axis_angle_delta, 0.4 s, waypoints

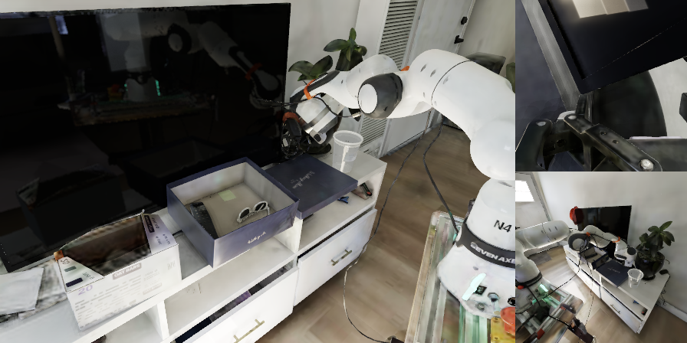R 693 -462 241, 60 14 -79, 66 -64 39, 85. Camera 164 679 918, 41 -75 -53, -86 -50 5

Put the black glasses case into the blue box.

position: -0.3 0.0 -0.7; rotation: 0.12 0.99 0.10 0.4; gripper: 8.1
